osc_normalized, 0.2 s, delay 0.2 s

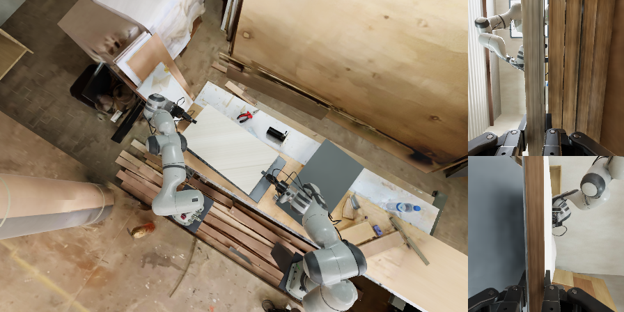R 388 111 140, 13 98 -13, 1 13 99, 19. L 461 678 91, -4 -100 1, 0 -1 -100, 20. Camera 160 191 1431, 17 10 -98, 51 -86 0

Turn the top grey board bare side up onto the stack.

[-0.003, -0.029, -0.003, 0.000, 0.000, 0.000, 1.00, 0.009, 0.032, -0.002, 0.025, 0.007, 0.030, -0.09]
